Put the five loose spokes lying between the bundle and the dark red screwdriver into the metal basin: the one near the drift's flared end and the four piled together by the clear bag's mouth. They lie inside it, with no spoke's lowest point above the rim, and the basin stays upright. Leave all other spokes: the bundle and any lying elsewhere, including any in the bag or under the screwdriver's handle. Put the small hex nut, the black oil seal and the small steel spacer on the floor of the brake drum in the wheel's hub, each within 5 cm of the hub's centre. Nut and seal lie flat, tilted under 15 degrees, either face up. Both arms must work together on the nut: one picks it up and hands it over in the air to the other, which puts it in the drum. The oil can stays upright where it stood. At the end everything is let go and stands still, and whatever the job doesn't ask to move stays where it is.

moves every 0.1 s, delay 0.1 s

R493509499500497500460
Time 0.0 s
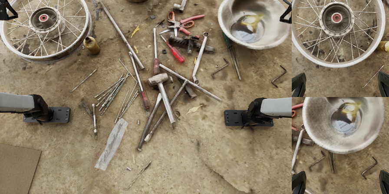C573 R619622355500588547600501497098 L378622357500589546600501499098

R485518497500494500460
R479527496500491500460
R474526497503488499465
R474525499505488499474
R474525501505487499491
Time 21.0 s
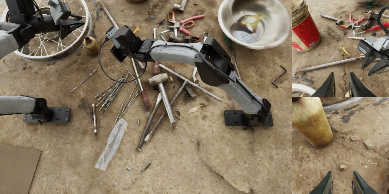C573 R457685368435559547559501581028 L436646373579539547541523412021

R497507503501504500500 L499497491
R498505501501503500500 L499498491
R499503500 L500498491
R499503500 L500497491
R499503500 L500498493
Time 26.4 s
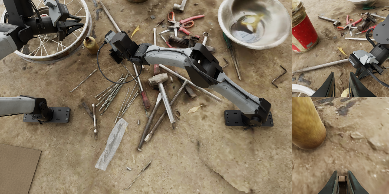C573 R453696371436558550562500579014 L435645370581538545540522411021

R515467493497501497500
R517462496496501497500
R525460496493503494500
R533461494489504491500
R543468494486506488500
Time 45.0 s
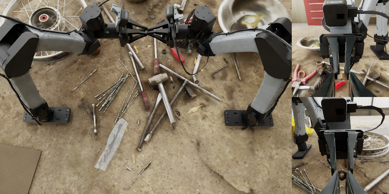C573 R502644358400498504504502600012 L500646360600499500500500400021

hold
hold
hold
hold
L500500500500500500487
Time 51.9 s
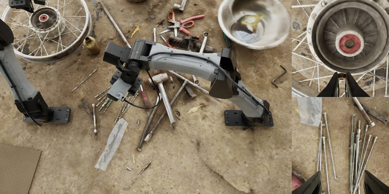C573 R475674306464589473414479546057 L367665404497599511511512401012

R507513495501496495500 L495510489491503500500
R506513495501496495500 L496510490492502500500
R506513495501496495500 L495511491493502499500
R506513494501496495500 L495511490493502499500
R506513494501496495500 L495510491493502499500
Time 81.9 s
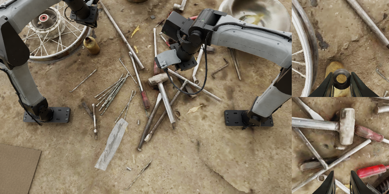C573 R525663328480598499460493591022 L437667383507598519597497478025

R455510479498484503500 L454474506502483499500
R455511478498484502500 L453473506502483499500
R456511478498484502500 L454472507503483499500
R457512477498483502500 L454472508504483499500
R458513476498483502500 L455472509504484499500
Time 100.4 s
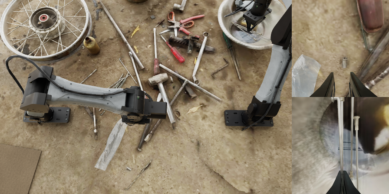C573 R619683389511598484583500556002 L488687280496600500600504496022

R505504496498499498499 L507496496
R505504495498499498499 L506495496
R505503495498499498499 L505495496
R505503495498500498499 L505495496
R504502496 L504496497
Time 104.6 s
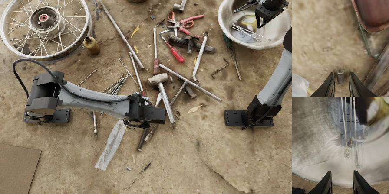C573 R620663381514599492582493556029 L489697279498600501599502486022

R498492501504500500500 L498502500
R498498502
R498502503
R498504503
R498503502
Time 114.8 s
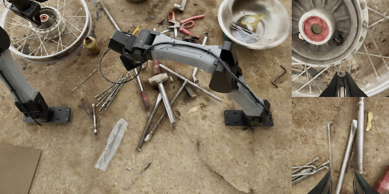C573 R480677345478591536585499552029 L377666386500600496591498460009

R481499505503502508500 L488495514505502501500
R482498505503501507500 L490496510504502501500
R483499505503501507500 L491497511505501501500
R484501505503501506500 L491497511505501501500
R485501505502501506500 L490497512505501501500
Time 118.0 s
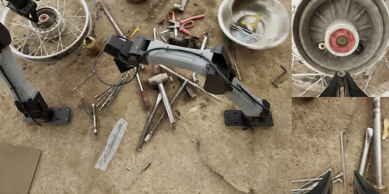C573 R472680346472588539586505551029 L371669392499600500590500456009

R500530504498498497500 L503510501
R499530504498497497500 L501509503
R498524505498498498500 L501508504
R498516505 L501505505
R497511505498498500500 L501507503
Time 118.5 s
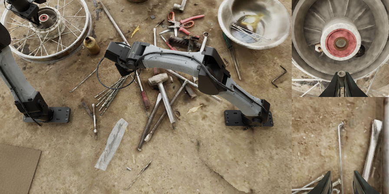C573 R473693346478590537586500551029 L371673391500600499590500456009

R496505504498498500500 L501507503
R495500504 L501506503
R498502502 L501505504
R501505500497498498500 L501506503
R502506500497498498500 L501507502
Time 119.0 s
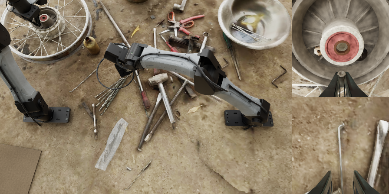C573 R472694347477590537586500552029 L371675391499600499590500456009

R502508500497499497500 L501507502
R504509499496499496500 L501507503
R502507500496499497500 L501506503
R503504500497499498500 L501504503
R504503499497499498500 L501502503
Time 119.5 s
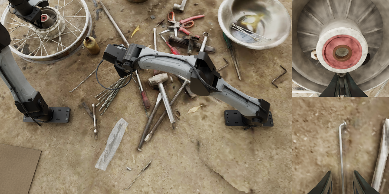C573 R471697347480591536585498552029 L371678391499600499590500456009

R505503499497499498500 L501501502
R505503499497499498500 L501501502
R504503499497499499500
R504502499497499499500
R504502499497499499500
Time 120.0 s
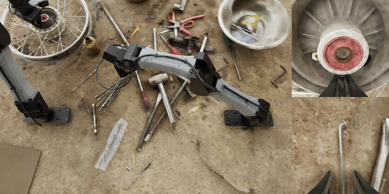C573 R471697347480591536585498552029 L371678392499600500590501456009

R504502499
R504502499
R503502499
R503502499
R503502499
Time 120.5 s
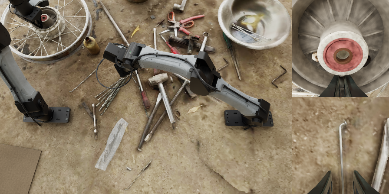C573 R471697347479592534585500553029 L371678392499600500590501457009

R502502499
R502502499500500499470 L500500500499500500505
R502501499500500499470 L500500500499500500505
R503502500500500499488
R502501500
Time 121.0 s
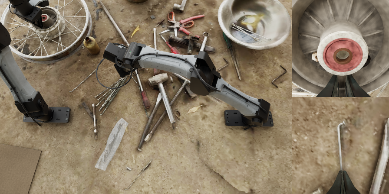C573 R471697347479592534585500553002 L371678392499600500590501457013

R502501500
R502502500
R502502500 L500502499
R502501500 L500503498
R500498503502500502499 L500495498
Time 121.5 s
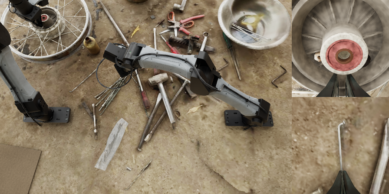C573 R471697347479592534585500553002 L371677393499600501590501457013

R498494507503500505499 L500486499
R496490508504500506499 L500479499
R494486509504500506499 L501478498
R493476509505500508499 L501478494498500500500
R493468508505501509499 L501477493498500500500
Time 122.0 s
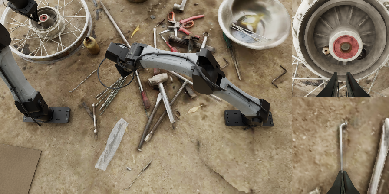C573 R472697348477591534585501553001 L370668394498600504590503457013

R493456508505501509499 L499474491499500500500
R489445508506501511499 L498471489501500500500
R486434507507500513499 L495470484503500500500
R484424507508500515499 L492467480505500501500
R484422507508500516499 L491461479508500501500
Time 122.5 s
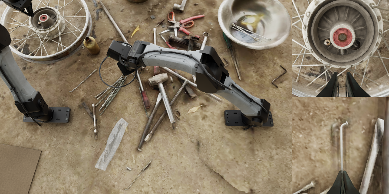C573 R474693348477591535585501553001 L371659392498600505590504457013

R485427506508500515499 L488460479509500502500
R486442506507500513499 L490473484506500501500
R487455505506500511499 L493488490
R487462505506500510499 L496498495
R487463505506500510499 L497501496
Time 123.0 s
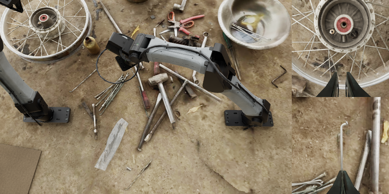C573 R473682349472589537585505553001 L369648387496599514590509458013

R487463506506500510499 L497501496
R487463505506500510499 L497501497
R487465505506501510499 L497499498
R488471505505501508499 L497496499
R492484504503501505499 L498497500
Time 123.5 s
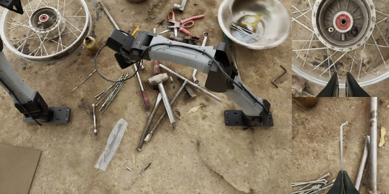C573 R472674350466585540584508553001 L368649386497599512590508457013

R495496502 L500496501
R498504500 L501497502
R500505499 L501499502
R500505500
R500505500
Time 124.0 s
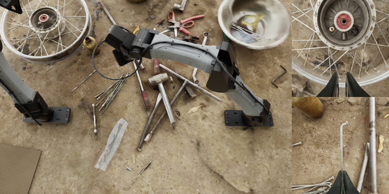C573 R471672351464583542584509553001 L368648386496599513590509457013

R500505500
R500505499
R501507499
R501507499
R501507499
R501507499
R501507499
R501507499
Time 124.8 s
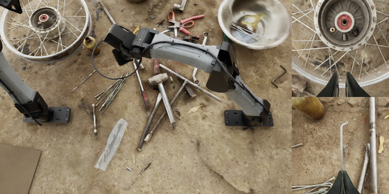C573 R470671351464583542584510553001 L368648386496599513590509457013

R501505499
R501503499
hold
hold
hold
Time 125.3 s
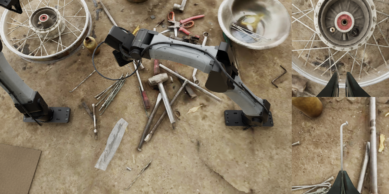C573 R471673351465584542585509553001 L368648386496599513590509457013

R509491503500501500499
R519484505500503500499
R532480508500506499499
R541471511500508500499
R541462515502509503499
R542461517503510504499
R542467515503510503499
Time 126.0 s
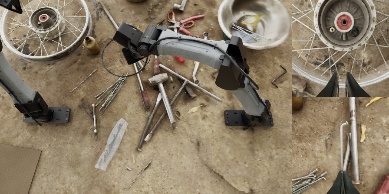C573 R485670353473587542589506546001 L368648386497599513590509457013

R540474514502509503499
R541477514502509502499
R543478515502509502499
R542477514502509502499
R543477514502509503499
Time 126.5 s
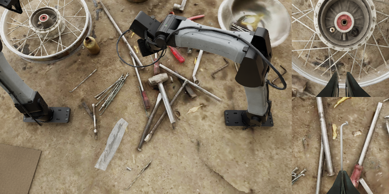C573 R499667358479588544593504536001 L368648386497599513590509457013

R543478513502509502499
R543480512502509502499
R544481512502509502499
R546483511502509501499
R545483511502509501499
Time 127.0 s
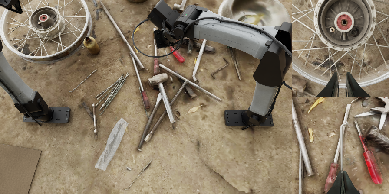C573 R517663364486588545597504524001 L368648386497599513590509457013

R544483511502509501499
R546485510501509501499
R546486509501509500499
R547487508500509500499
R547488507500508500499
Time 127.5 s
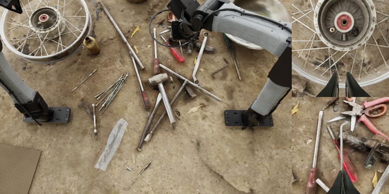C573 R532660370491588547599504512001 L368648386497599513590509457013

R546490505499507499499
R547491505499507499499
R546491504499506499499
R545492503498506499499
R545492502498505500499
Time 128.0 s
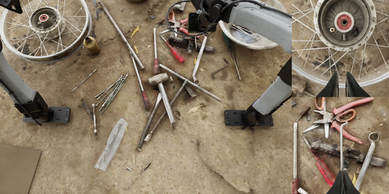C573 R550658376499588547600502498001 L368648386497599513590509457013

R544492502498505500499
R543493501498505500499
R543493501498505500499
R543494501498505500499
R542495501498504500499
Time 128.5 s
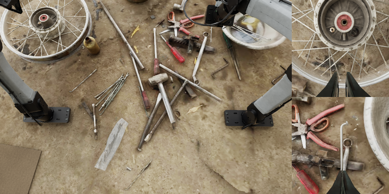C573 R568657382506589545599501485001 L368648386497599513590509457013

R542495501498504501499
R541495501497504501499
R540495500498504501499
R539494501498504501499
R539493504499504501499
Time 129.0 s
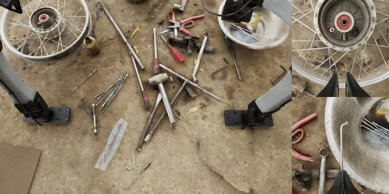C573 R586657386512590541596499473001 L368648386497599513590509457013

R537493505499504501499
R537494507499504501499
R537498508498504501499
R536502507497504501499
R537505507497505501499
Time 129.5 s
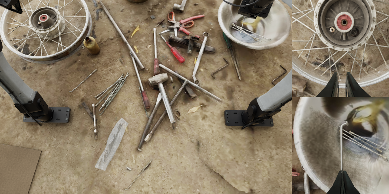C573 R603655390517591539593499463001 L368648386497599513590509457013

R537506507497505502499
R531505507498503502499
R524512505498501502499
R517519504499500502499
R511526504
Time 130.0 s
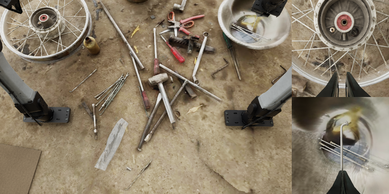C573 R619659393520592534588498453001 L368648386497599513590509457013

R507534503
R506539502
R505537504501497501499
R503525505502497501499
R503520506502497501499
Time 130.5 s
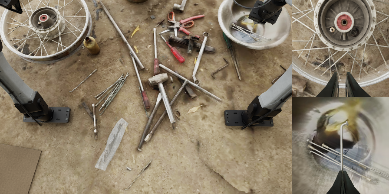C573 R622672393520593532588497453001 L368648386497599513590509457013

R502517505502497501499
R502516502501498501499
R502518499
R501516499
R501515499
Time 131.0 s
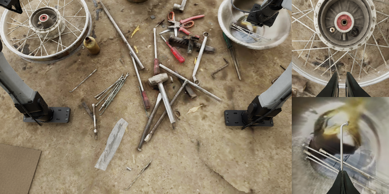C573 R623676395520592533588497453001 L368648386497599513590509457013

R501512499
R501512499
R501513498
R500515497
R500516497500498502499
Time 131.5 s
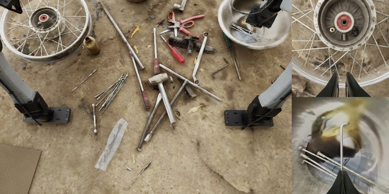C573 R624678396521592534588497453001 L368648386497599513590509457013

R500512497500498502499
R500509497500498502499
R499506498
R498506497500498502499
R498506497499497502499
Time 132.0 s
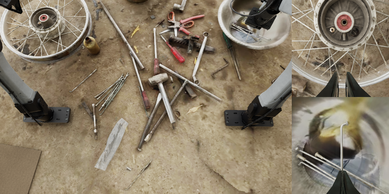C573 R624681396520592534588498453001 L368648386497599513590509457013

R499505497
R499502499
R499502499
hold
hold
